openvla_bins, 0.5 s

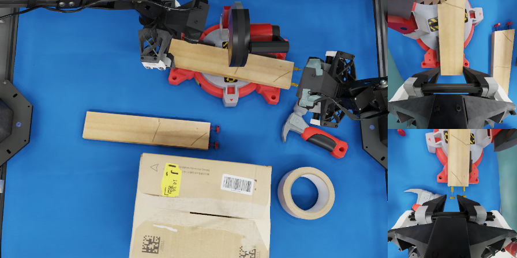R 253 -92 771, -34 -19 92, 18 -97 -13, 29. L -43 -176 786, 33 28 90, -21 95 -23, 61. Camera 784, 1 -23 -97

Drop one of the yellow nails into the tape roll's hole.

128 128 128 129 128 128 0 128 128 128 128 128 128 170
